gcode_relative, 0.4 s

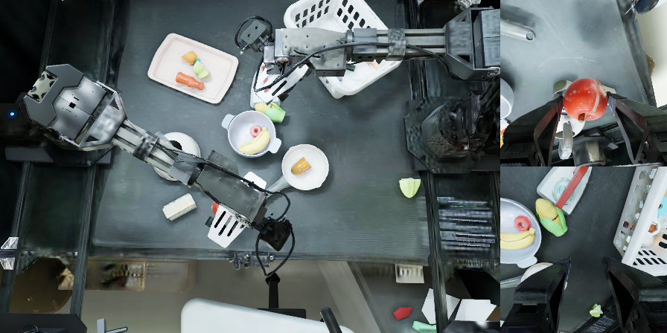R 62 -60 163, 19 -15 -97, 67 -70 24, 37. L -207 80 110, 6 24 -97, -86 51 7, 54. Camera -287 26 870, 22 0 -97, 2 -100 0

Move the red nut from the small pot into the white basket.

T1 G91 G1 X-60.6 Y62.7 Z-49.5 A6.2 B-5.4 C-10.1 S36.3
T2 G91 G1 X0.0 Y0.0 Z0.0 A0.0 B0.0 C0.0 S42.5
